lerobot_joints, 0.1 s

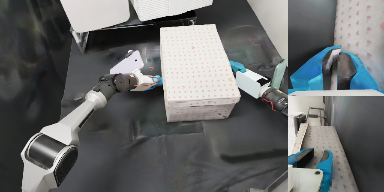R joints -36 115 -54 -71 -56 -105, 509 -365 83, 90 29 -33, -29 -18 -94, 29. L joints -27 121 -95 -24 28 111, 508 -84 31, 53 -54 -65, 3 -76 65, 0. Camera 4 -20 699, 55 1 -83, -7 -100 -7
{"right_j1.pos": -35.8, "right_j2.pos": 115.2, "right_j3.pos": -53.8, "right_j4.pos": -71.0, "right_j5.pos": -56.2, "right_j6.pos": -104.7, "right_grip.pos": 24, "left_j1.pos": -27.3, "left_j2.pos": 121.5, "left_j3.pos": -95.0, "left_j4.pos": -23.8, "left_j5.pos": 27.6, "left_j6.pos": 111.2, "left_grip.pos": 0}

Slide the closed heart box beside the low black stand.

{"right_j1.pos": -26.9, "right_j2.pos": 112.7, "right_j3.pos": -48.5, "right_j4.pos": -65.9, "right_j5.pos": -56.8, "right_j6.pos": -109.2, "right_grip.pos": 24, "left_j1.pos": -23.4, "left_j2.pos": 114.7, "left_j3.pos": -89.5, "left_j4.pos": -32.7, "left_j5.pos": 23.7, "left_j6.pos": 119.9, "left_grip.pos": 0}
